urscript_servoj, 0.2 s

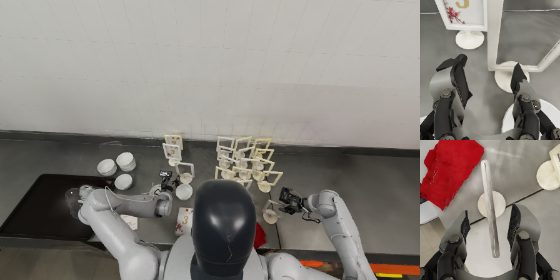R joints 18 17 -1 -113 11 -56 69, 310 -377 208, 25 53 -81, 90 -43 0, 51. L joints 156 38 -120 -119 -40 36 51, 502 250 129, 95 -9 -31, -8 -100 4, 51. Camera -60 35 1157, 65 -1 -76, 3 -100 3
servoj([0.3116, 0.2882, -0.0251, -1.9756, 0.1876, -0.9808, 1.1995]) # right
rq_move(147) # right
servoj([2.7187, 0.6639, -2.0921, -2.0768, -0.6895, 0.6256, 0.8857]) # left
rq_move(146) # left

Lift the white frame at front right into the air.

servoj([0.3192, 0.2804, -0.0676, -1.9858, 0.1274, -0.9751, 1.1436]) # right
rq_move(230) # right
servoj([2.6841, 0.6403, -2.0556, -2.1286, -0.6889, 0.6399, 0.9061]) # left
rq_move(145) # left
